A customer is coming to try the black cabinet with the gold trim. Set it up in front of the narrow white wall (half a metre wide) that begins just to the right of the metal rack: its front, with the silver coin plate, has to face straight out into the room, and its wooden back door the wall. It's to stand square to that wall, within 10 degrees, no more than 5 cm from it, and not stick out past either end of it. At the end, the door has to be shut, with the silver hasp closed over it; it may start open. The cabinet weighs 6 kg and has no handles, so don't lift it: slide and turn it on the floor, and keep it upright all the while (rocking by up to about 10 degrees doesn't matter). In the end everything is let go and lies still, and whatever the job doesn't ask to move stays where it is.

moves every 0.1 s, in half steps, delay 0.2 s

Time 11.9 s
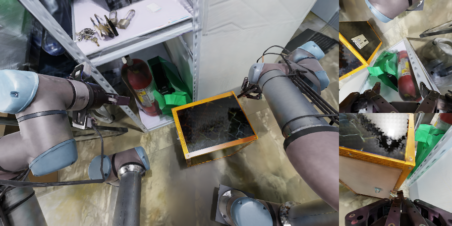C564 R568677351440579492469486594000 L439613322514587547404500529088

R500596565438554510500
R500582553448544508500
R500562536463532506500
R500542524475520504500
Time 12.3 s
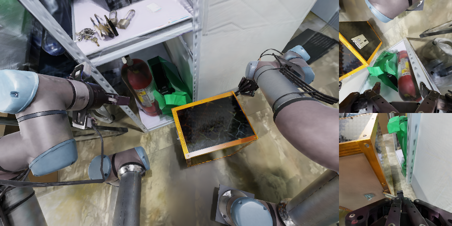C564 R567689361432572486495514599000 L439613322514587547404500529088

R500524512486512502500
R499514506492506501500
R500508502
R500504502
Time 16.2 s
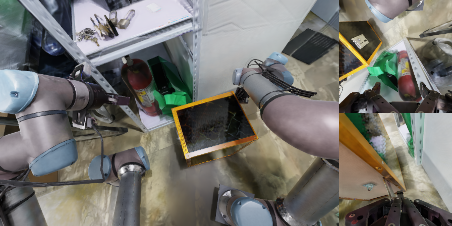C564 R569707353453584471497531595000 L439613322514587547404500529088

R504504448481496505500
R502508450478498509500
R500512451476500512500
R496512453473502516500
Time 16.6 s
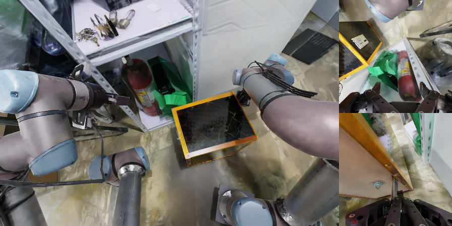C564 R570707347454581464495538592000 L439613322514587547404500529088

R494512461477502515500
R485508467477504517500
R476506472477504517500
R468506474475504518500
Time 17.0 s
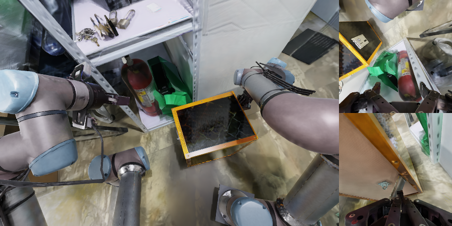C564 R569709342449574456493547588000 L439613322514587547404500529088

R469504481479504515500
R474502484484502512500
R480500487487500508500
R484498489491500505500
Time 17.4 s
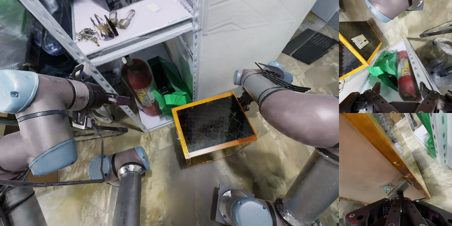C564 R566709339444566450491555583000 L439613322514587547404500529088

R487498490493500503500
R489496492
R491496492
R491496491498500502500
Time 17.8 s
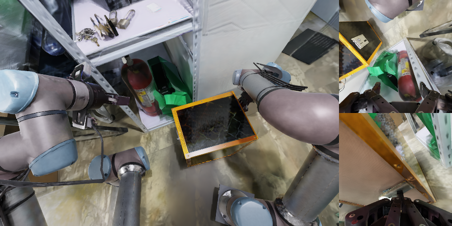C564 R564709337442563448489558581000 L439613322514587547404500529088

R491496491
R491496492
R491496494
R491496494
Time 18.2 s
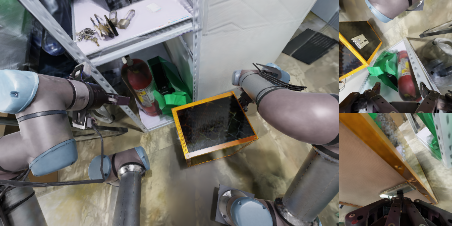C564 R563709336442562447489559580000 L439613322514587547404500529088

R490496496
R502494500
R515490507
R526486512
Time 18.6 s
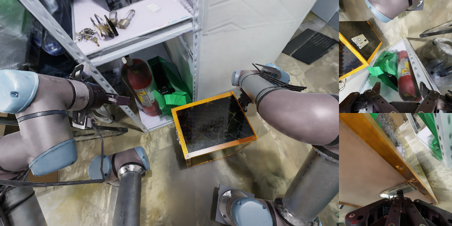C564 R563709336442562447489559580000 L439613322514587547404500529088

R536486516
R536490516
R536486518
R535484520
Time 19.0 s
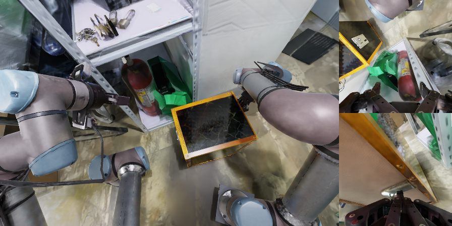C564 R565707337442561447489559580000 L439613322514587547404500529088

R535480520
R537478522
R537476522
R537476524
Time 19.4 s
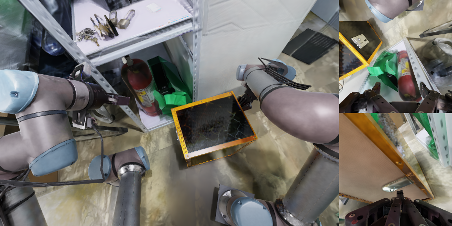C564 R569706340442561447489559580000 L439613322514587547404500529088

R537476524
R535476522
R526482516
R518488511
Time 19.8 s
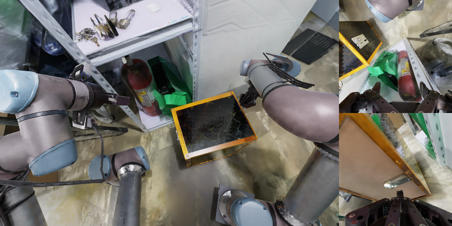C564 R573703342442561447489559580000 L439613322514587547404500529088

R511494506
R506498503
hold
hold
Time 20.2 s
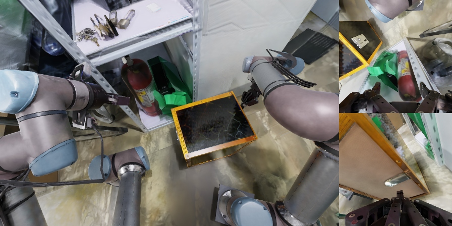C564 R576701344442561447489559580000 L439613322514587547404500529088

hold
R500490498502496498500
R500458498512486498500
R496412497529472495500
R493354493550454492500
R490304484567436487500
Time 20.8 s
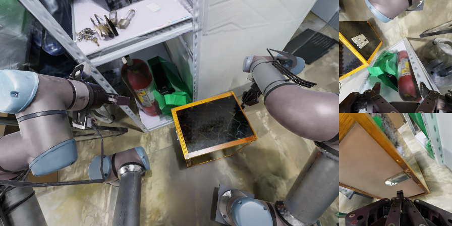C564 R576700344443562447488558581000 L439613322514587547404500529088

R491264470580422483500
R493236456589412478500
R494290461570430483500
R496284447572428479500
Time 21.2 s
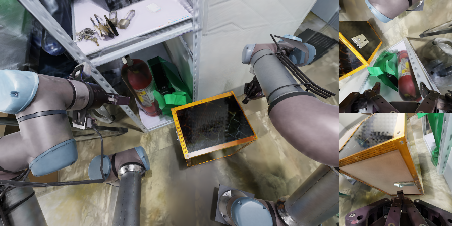C564 R576679343458577452470538588000 L439613322514587547404500529088

R500286435571428477500
R504282424573426473500
R507290418571428473500
R509318420563438476500
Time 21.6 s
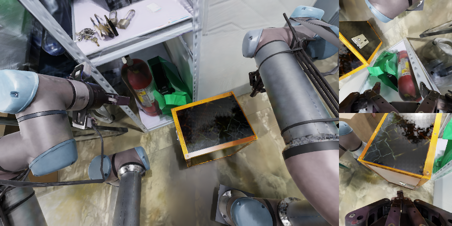C564 R575652337478593469445514582000 L439613322514587547404500529088

R509364435548452481500
R505410454531470487500
R503448472517482493500
R500474486509490495500
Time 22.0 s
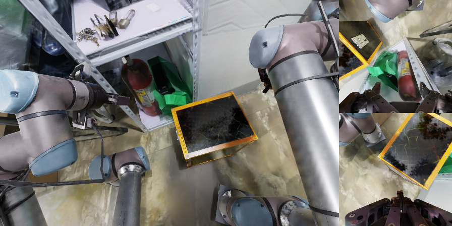C564 R576629328493599491426501567000 L439613322514587547404500529088

R499488492504496499500
R499494496
hold
hold
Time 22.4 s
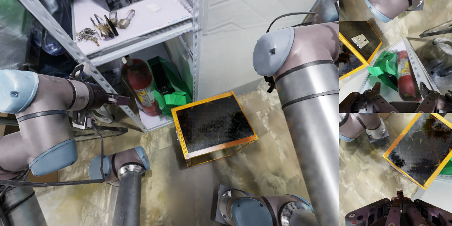C564 R577625326496600496422499563000 L439613322514587547404500529088

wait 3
R494504501500496498500
R477508504498488498500
R450518506497476493500
R419526509495460491500
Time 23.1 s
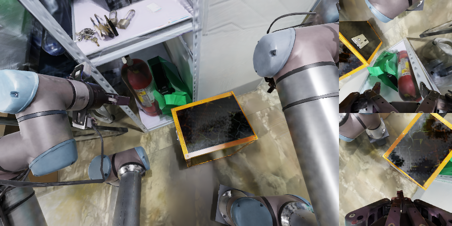C564 R576624325496600497422499562000 L439613322514587547404500529088

R385538508496442487500
R353546505494426485500
R324554496495412481500
R302560486493398479500
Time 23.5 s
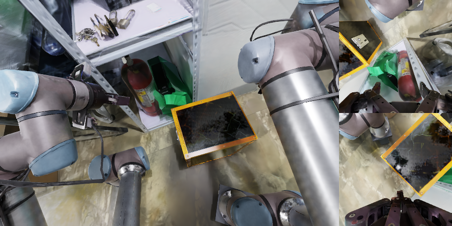C564 R568627326500600495413503550000 L439613322514587547404500529088

R284566471494388475500
R274568455494380473500
R269570438497374471500
R271568422499372471500
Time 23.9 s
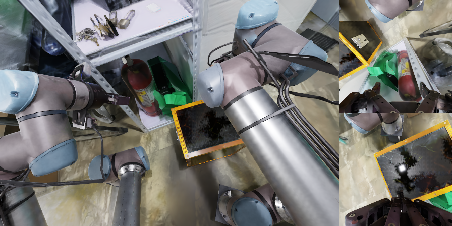C564 R545634325511599495401511511000 L439613322514587547404500529088

R278566407499370469500
R290564395501372470500
R306560387503376470500
R323556382504382472500
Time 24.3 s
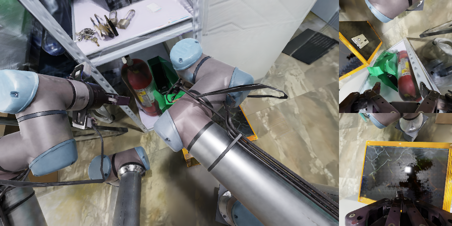C564 R517643317524597503411523460000 L439613322514587547404500529088

R343550383506390475500
R366544389506402477500
R388536401505416481500
R414528417505432485500
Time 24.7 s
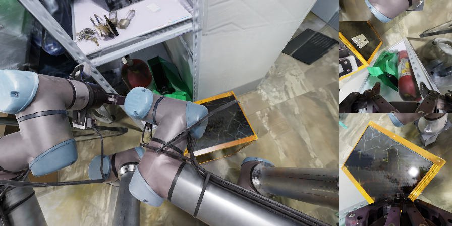C564 R495650303530594518445532423000 L439613322514587547404500529088

R439520439504450488500
R462512461503468492500
R479506478503482494500
R490504488502490498500
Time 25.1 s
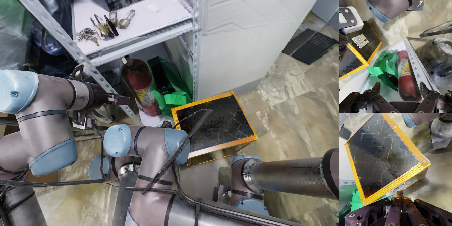C564 R483653293529591529472537411000 L439613322514587547404500529088

R495502495
hold
hold
hold
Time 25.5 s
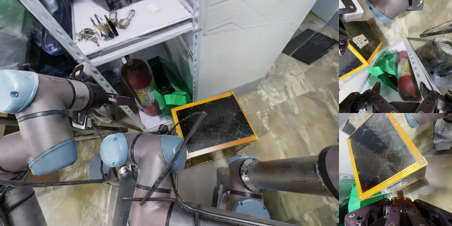C564 R481654291529591531478538410000 L439613322514587547404500529088

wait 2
R504510501
R506522503
R510534504
R512542504
R512546504
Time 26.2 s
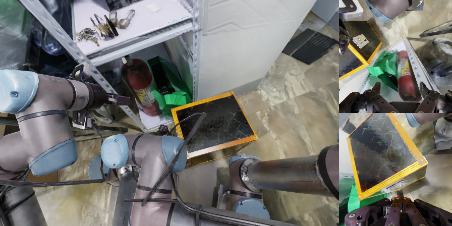C564 R481655291528591532479538410000 L439613322514587547404500529088

R510536504
R513534504
R515534505
R517534505
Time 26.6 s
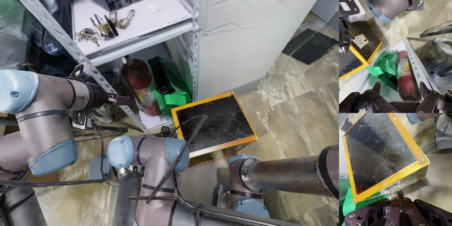C564 R483660291528591532479538410000 L439613322514587547404500529088

R521530505
R525526506
R523518506
R519512505
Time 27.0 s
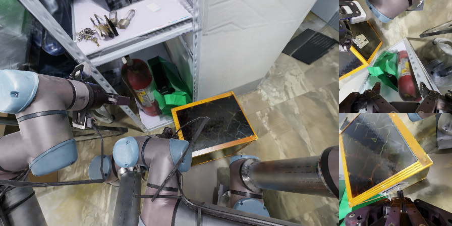C564 R485664292528591532479538410000 L439613322514587547404500529088

R515506505
R513504504
R513502504
R514500502
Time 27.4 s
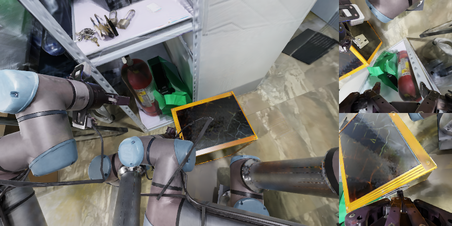C564 R487666292528591532479538410000 L439613322514587547404500529088

R512500502498502500500
R512500500
R512500500
R512500500
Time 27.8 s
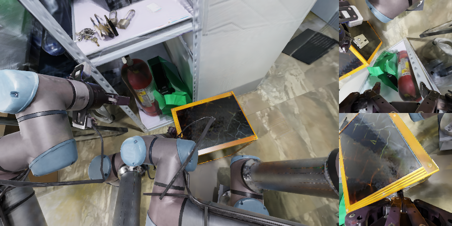C564 R488666292528591532479538410000 L439613322514587547404500529088

R514500498
R518502499498504498500
R522502500
R526502500
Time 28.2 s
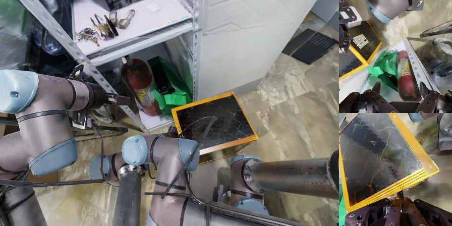C564 R489665292528591531478537410000 L439613322514587547404500529088

R531502499496504497500
R536502500496504497500
R543502499494506497500
R547502499494506497500
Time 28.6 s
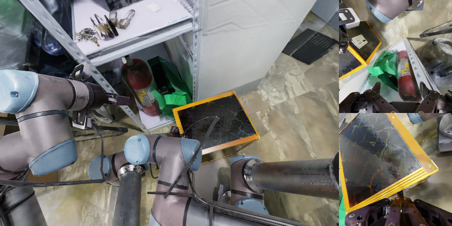C564 R491666292529591530477537410000 L439613322514587547404500529088

R551502500494506497500
R553500498494506497500
R555500499494508497500
R557500499494508497500
